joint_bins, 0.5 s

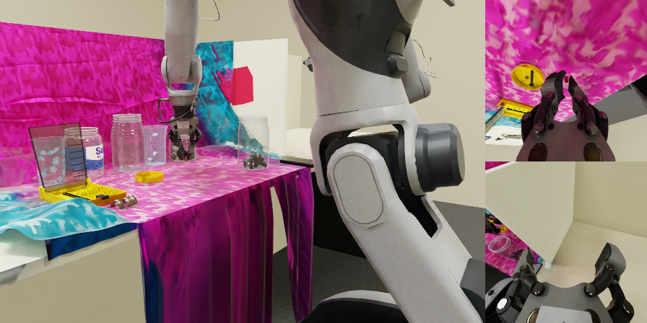R joints -96 -69 149 -117 -13 -47 73, 351 -452 340, 89 37 -28, 37 -93 -3, 121. L joints -24 -85 71 -88 -33 -6 -22, 397 159 64, 2 -4 -100, -83 -56 1, 5. Camera -429 1017 274, 58 -79 -19, -81 -59 0

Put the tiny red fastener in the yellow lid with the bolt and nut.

128 128 128 128 128 128 128 255 143 129 142 168 165 85 135 0
